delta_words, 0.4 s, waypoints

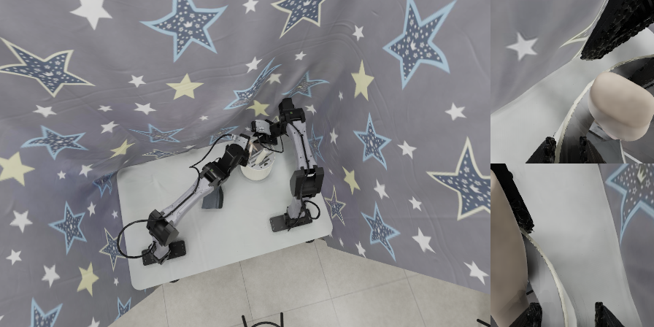R 48 962 355, -73 67 -9, -8 4 100, 29. L 0 958 316, 41 62 67, 89 -12 -43, 14. Camera 1163, 0 97 24, 100 0 0

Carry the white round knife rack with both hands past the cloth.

R right 7 up 2 near 7 tipnear 2 cw 1 tipright 2 close 1 L left 1 down 2 away 1 ccw 1 close 14
